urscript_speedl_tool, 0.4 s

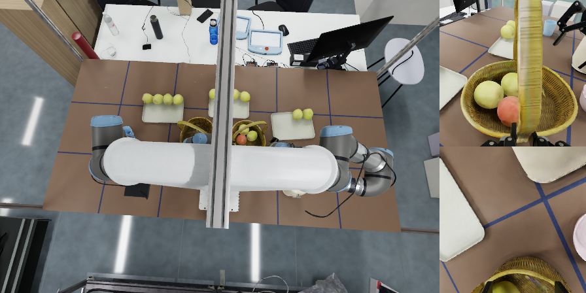R 311 1452 429, -7 94 32, -47 26 -85, 86. L 85 1459 482, 68 70 20, 35 -7 -94, 22. Camera 1587, 0 96 29, 100 0 0

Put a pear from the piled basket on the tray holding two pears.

speedl(in_tool([-0.093, -0.024, 0.079, 0.02, 0.08, -0.26]), a=5) # right
rq_move(1) # right
speedl(in_tool([0.000, 0.000, 0.000, 0.00, 0.00, 0.00]), a=5) # left
rq_move(255) # left
